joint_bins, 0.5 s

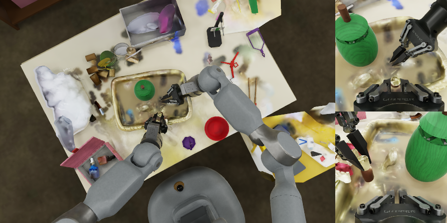R joints -21 61 -20 48 6 -2 -65, 590 -145 19, 13 66 -74, 98 -17 2, 8. L joints -17 -75 92 -85 -118 16 -29, 539 -107 74, 42 -36 -83, -64 -77 1, 18. Camera 469 -108 1263, 5 -3 -100, -47 -88 0

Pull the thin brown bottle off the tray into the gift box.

127 127 128 129 128 128 129 21 126 137 112 118 129 142 119 0
